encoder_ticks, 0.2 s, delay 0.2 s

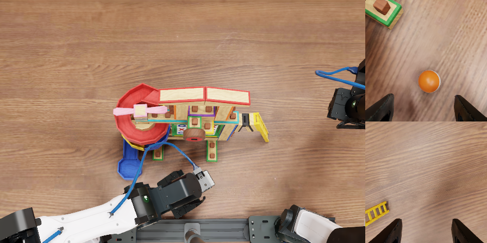R joints -20 78 74 -69 -1 -3, 275 -351 225, 30 -10 -95, -29 -96 1, 44. L joints -68 70 24 -13 -4 -7, 108 6 56, 25 -45 -86, -87 -49 1, 53. Camera 26 42 910, 31 -2 -95, -1 -100 2
1822,2935,2894,1268,2041,2016,44,1269,2840,2316,1897,2005,1969,53

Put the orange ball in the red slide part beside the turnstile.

1822,2934,2894,1268,2038,2016,45,1285,2927,2307,1981,2031,2013,53
